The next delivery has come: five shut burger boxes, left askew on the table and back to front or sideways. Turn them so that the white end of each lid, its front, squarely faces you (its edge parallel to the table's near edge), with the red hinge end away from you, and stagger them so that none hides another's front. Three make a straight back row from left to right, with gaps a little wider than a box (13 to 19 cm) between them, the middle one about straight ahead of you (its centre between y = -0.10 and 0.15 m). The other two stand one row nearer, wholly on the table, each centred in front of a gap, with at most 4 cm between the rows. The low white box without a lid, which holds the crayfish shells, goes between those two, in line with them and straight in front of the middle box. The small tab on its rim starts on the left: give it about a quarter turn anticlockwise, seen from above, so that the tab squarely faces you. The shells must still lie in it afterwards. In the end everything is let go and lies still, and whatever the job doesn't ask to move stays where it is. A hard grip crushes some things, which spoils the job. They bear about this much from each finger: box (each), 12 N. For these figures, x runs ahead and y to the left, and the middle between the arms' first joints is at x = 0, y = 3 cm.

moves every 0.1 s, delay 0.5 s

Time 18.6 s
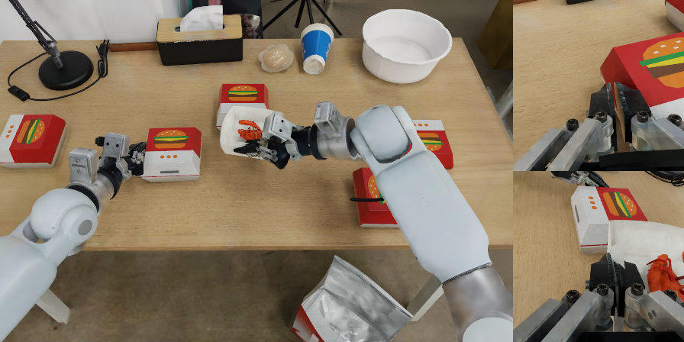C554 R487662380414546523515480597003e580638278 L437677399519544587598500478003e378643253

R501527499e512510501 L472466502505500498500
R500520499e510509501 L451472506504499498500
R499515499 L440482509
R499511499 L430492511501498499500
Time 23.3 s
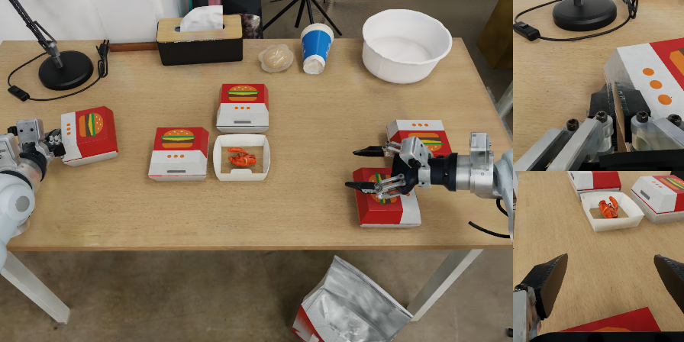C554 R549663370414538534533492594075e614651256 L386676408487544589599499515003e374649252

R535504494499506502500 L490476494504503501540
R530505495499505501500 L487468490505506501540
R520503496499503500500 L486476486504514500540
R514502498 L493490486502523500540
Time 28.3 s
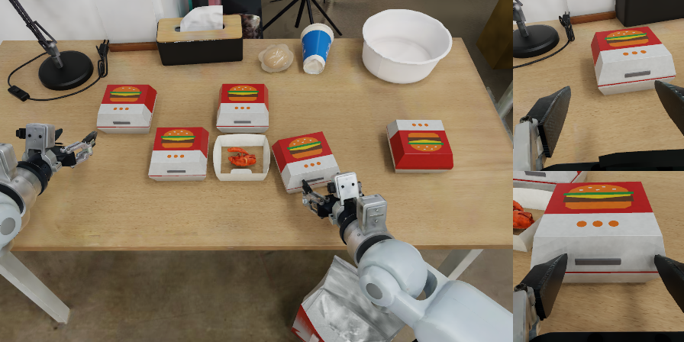C554 R533677376481543588598500521076e611639244 L404662393513538592599500486070e369646237

R499484497503502500500e506507503 L493502489e499498487
R507473497504502501460 L497500495
R516466499504504500460
R539470508504509500460
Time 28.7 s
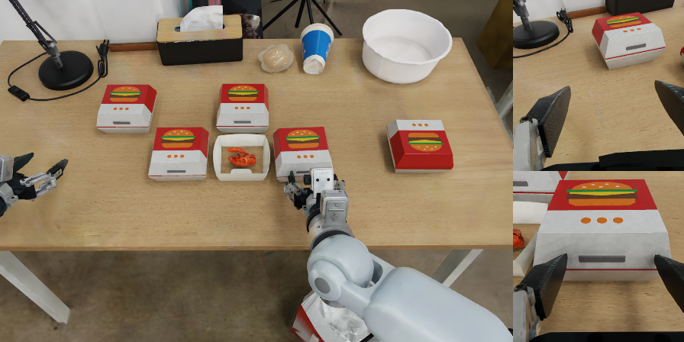C554 R528677380497543590600500503076e599630253 L394662377523536590597500475070e360658223

R558482516502514501460e510510501 Le505485495
R566495518501517500472e510513506 Le507481493
R561499518501516501486
R552503516501513500500
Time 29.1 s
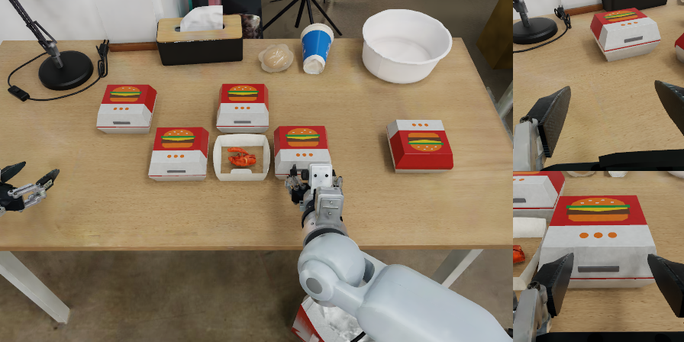C554 R530670379502540592600499498056e599631255 L392663373526536590596499473070e359659218

R551505514501512500500
R540509510500510500500 Le509478493
R533509509500508500500 Le511475493
R522507506500505500500e504509506 L497499499
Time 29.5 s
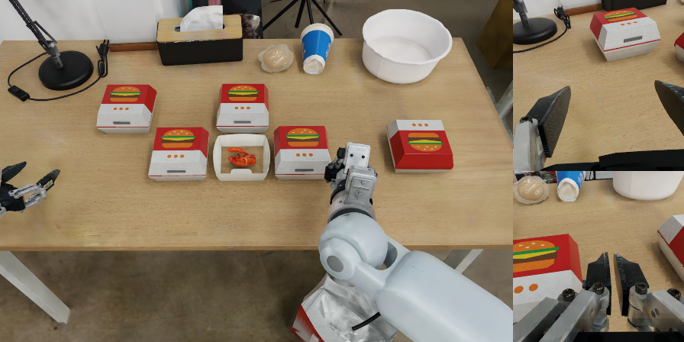C554 R551663386520536591598499479006e602633254 L392663372526536590596499473070e360656217

R516505504500504500500e504508505
R507503502
R503501501 Le507486496
Le506488497
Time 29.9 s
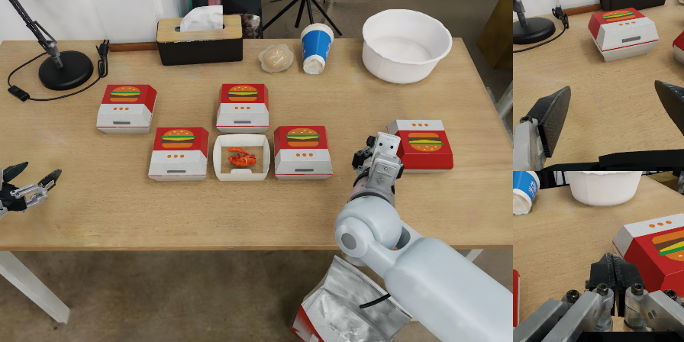C554 R568665391533535588594500465003e602635256 L393663373526536590596499472070e361653216

hold
hold
hold
hold
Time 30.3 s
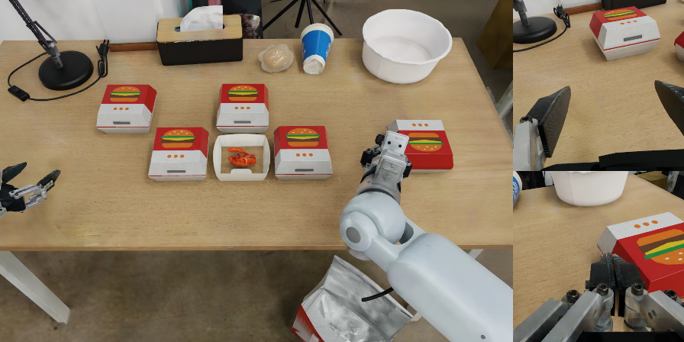C554 R573666393537535586592500461003e603637258 L392664372526536589596499473070e362651216

hold
hold
hold
hold
